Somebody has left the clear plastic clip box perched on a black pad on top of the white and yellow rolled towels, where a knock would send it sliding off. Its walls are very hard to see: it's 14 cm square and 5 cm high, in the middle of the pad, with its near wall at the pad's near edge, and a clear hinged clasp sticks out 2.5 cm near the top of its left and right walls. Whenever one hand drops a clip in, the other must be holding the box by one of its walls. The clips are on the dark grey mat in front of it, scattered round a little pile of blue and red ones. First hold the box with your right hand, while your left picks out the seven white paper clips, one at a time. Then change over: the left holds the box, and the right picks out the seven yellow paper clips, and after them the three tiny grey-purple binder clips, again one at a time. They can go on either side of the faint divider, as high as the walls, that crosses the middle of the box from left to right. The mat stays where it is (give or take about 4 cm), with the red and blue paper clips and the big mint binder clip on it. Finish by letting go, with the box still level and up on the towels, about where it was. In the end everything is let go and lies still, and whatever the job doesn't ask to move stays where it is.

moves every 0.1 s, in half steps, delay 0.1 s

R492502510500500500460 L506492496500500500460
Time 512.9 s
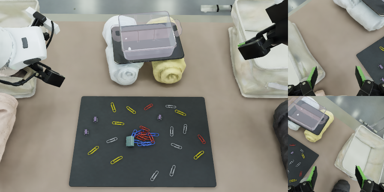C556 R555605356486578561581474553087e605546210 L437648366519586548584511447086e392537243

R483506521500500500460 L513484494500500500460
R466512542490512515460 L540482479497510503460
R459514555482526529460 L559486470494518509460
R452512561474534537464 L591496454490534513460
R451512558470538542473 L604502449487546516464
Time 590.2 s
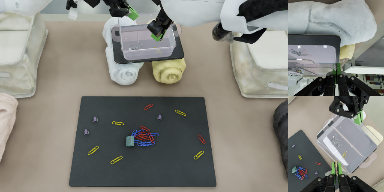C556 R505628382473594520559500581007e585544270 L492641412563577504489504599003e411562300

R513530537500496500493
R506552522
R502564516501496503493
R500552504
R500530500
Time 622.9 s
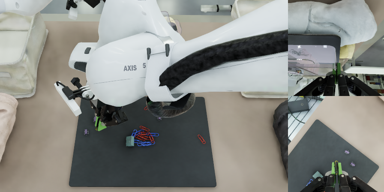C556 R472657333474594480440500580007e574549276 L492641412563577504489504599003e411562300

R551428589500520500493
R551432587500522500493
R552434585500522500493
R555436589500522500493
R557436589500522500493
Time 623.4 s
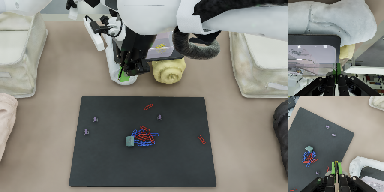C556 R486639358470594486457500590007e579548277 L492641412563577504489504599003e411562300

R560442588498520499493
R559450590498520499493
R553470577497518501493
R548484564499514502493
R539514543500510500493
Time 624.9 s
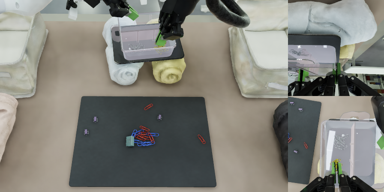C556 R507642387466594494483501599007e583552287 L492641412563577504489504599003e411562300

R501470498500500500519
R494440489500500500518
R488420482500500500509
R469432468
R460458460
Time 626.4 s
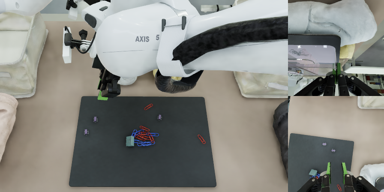C556 R470647345466594494486501599026e575548274 L492641412563577504489504599003e411562300

R458568449
R469560464
R488542487
R496528494
R500510500
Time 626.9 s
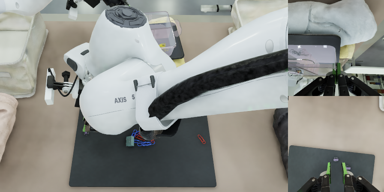C556 R461663334466594495487500599026e570551277 L492641412563577504489504599003e411562300

hold
hold
hold
R492516499
R484534498
R484540498500502500500
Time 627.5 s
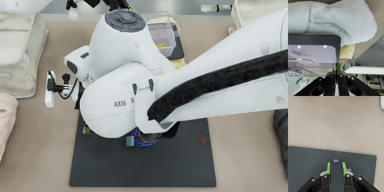C556 R460667334466594495487500599026e569552278 L492641412563577504489504599003e411562300

R488532502
R497512501
R497506501
hold
hold
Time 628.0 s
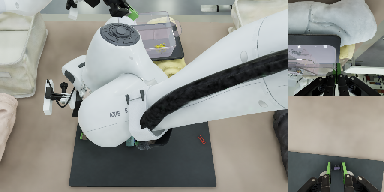C556 R459671334466594496488500599026e566554280 L492641412563577504489504599003e411562300

hold
hold
hold
R500500500500500500474
R500502500500500500474
R500500500500500500477
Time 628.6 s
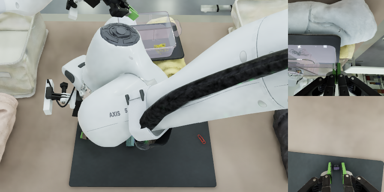C556 R459671334466594496488500599013e566554280 L492641412563577504489504599003e411562300

R500500500500500500487
R501488496500500500488
R506478491500500500488
R521448502500500500488
R535428514
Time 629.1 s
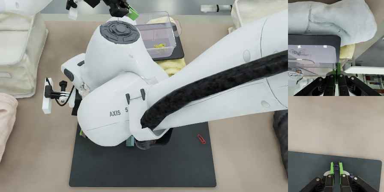C556 R459667334466594496488500599012e568552278 L492641412563577504489504599003e411562300

R552416542
R558418555498500499490
R557422568
R556424570497500501490
R557428572
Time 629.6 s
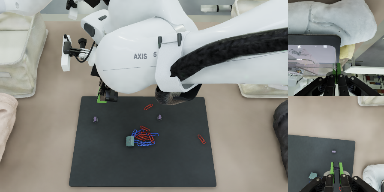C556 R474645350466594497489500599012e576547274 L492641412563577504489504599003e411562300

R558432575497500501490
R558434575
R558436577498500499490
R558446577
R559454579
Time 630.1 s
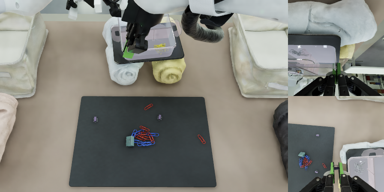C556 R488630369466594497491500600012e581547276 L492641412563577504489504599003e411562300

R553478566
R545496554500500500490
R532530539
R525548534
R515564521
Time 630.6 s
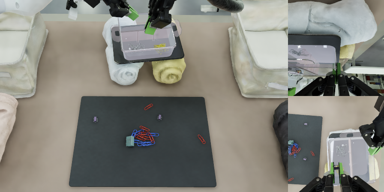C556 R501631385467594497491500600012e582551284 L492641412563577504489504599003e411562300

R508568512
R502548501
R500528500
R501506498
hold
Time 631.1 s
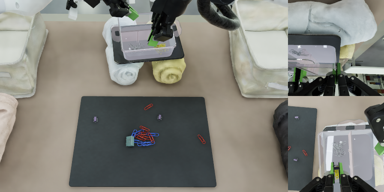C556 R502642387467594497491500600012e582553287 L492641412563577504489504599003e411562300

hold
hold
R499484497499500502514
R497468497499500502514
R492436488500500500514
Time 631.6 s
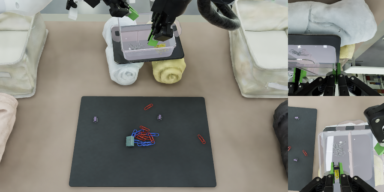C556 R502639387466594497491500600020e582552286 L492641412563577504489504599003e411562300

R487416480498502499506
R477430467
R469458460
R450504441
R438522424
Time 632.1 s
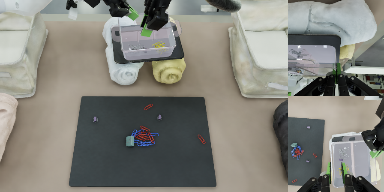C556 R494626378466594496492501600026e581549280 L492641412563577504489504599003e411562300

R431550412502502501500
R433564415
R437580421500504500500
R437580425
R441584431
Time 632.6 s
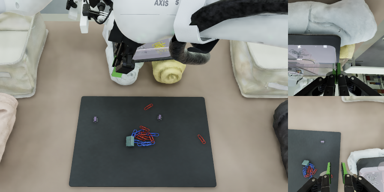C556 R476643355466594496493501600026e577548276 L492641412563577504489504599003e411562300

R443588437
R458582453502502501500
R470570467
R488548487
R494532493
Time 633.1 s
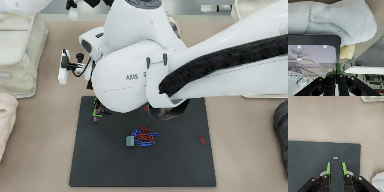C556 R467661344466594497494501600026e572550278 L492641412563577504489504599003e411562300

R498512499
hold
hold
hold
R489516500
R483532500
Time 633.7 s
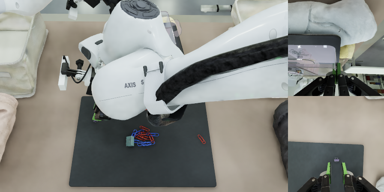C556 R466664343466594497494500600026e570552280 L492641412563577504489504599003e411562300

R480540501
R488532504
R496514505
R497508501
R499506502
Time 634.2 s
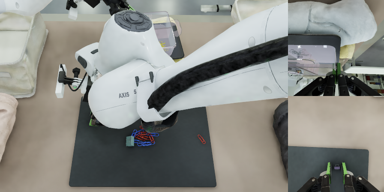C556 R464671343466594497494501600026e568555283 L492641412563577504489504599003e411562300

R499504502
hold
hold
hold
R499502502500498500474
R499502502500498500474
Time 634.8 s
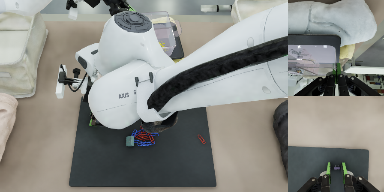C556 R464671344466594497494500600023e568555283 L492641412563577504489504599003e411562300

R500500500500500500477
R500498500500500500487
R502486501500500500488
R503472503500500500488
R517442516500502500488
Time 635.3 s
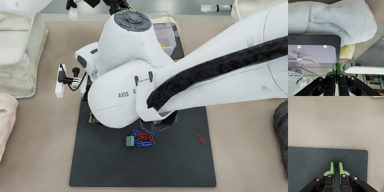C556 R463670344466594498494500600012e568554282 L492641412563577504489504599003e411562300

R529422529
R544408546498504499490
R548406552498504499490
R552410559498506499490
R552412559498506499490
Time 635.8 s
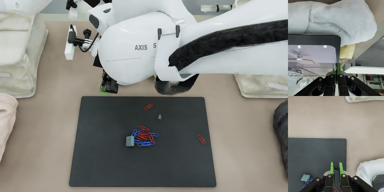C556 R473649355466594500498500600012e575549278 L492641412563577504489504599003e411562300

R555416563498506499490
R556420565497506501490
R561432569499506502490
R560442571
R551472561498504499490
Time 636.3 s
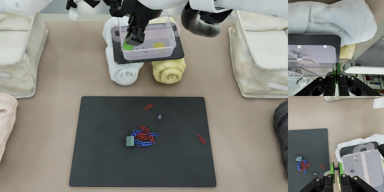C556 R488628373466594502504500600012e580548277 L492641412563577504489504599003e411562300

R541494553
R529532542500502500490
R527548534
R516564519502502501490
R509568510
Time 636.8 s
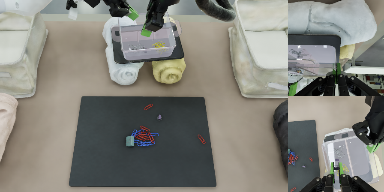C556 R498632385466594502507500600012e581550283 L492641412563577504489504599003e411562300

R501550503
R499530502
R498508499
hold
hold
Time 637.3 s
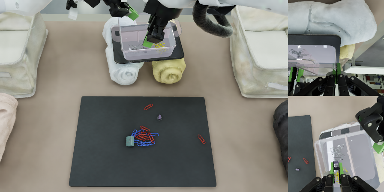C556 R499642386466594503508500600012e581551285 L492641412563577504489504599003e411562300

hold
R498486499499500502514
R500474500499502502514
R504444491498502499514
R505424483498504499506
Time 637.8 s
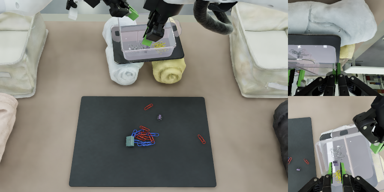C556 R499637386466594503509500600026e582550283 L492641412563577504489504599003e411562300

R509430467
R513452458500504500500
R518490438500506500500
R521506425
R525542409500506500500
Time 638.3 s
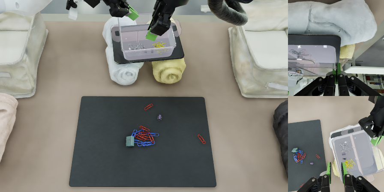C556 R502626375466594503512501599026e585545273 L492641412563577504489504599003e411562300

R526564407500508500500
R525588415502510501500
R520592422502510501500
R518596432502508501500
R515594439502508501500
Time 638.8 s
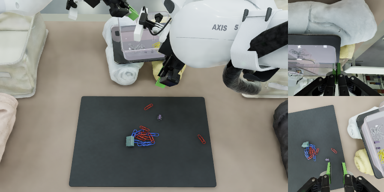C556 R508645353467594506519501598026e588540257 L492641412563577504489504599003e411562300

R510580459
R507568471
R502544490
R501532498
R497510501
